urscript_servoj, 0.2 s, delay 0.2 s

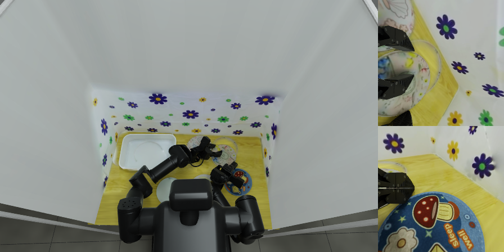R joints 9 -8 27 -108 -53 -68 -77, 371 -305 14, 51 -54 -66, -58 35 -74, 0. L joints -41 11 -59 -85 51 44 9, 481 -198 20, 41 -65 -64, -76 -63 15, 56. Camera -85 -5 1349, 49 0 -87, -3 -100 -1
servoj([0.1517, -0.1321, 0.4696, -1.8871, -0.9236, -1.1840, -1.3406]) # right
rq_move(255) # right
servoj([-0.7164, 0.1964, -1.0380, -1.4810, 0.8945, 0.7723, 0.1610]) # left
rq_move(123) # left

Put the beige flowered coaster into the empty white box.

servoj([0.1512, -0.1304, 0.4684, -1.8843, -0.9296, -1.1777, -1.3491]) # right
servoj([-0.7373, 0.2129, -0.9245, -1.4320, 1.1186, 0.8081, 0.0503]) # left
rq_move(125) # left
